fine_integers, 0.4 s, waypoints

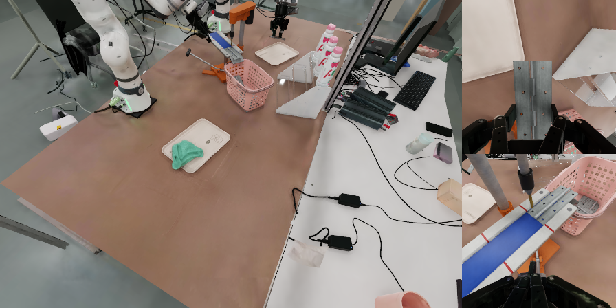R 201 -49 227, 57 17 -81, 20 -98 -6, 0. L 525 273 202, 17 -49 -86, 81 -43 41, 56. Camera 845 -1154 858, -22 54 -81, 90 44 5
20068,-4874,22695,-28642,-2640,-9258,15,52479,27294,20162,22818,12517,-1165,5585

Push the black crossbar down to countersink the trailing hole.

11778,-7246,19776,-29822,-162,-5794,14,51807,21489,26489,20167,8465,-1857,1552
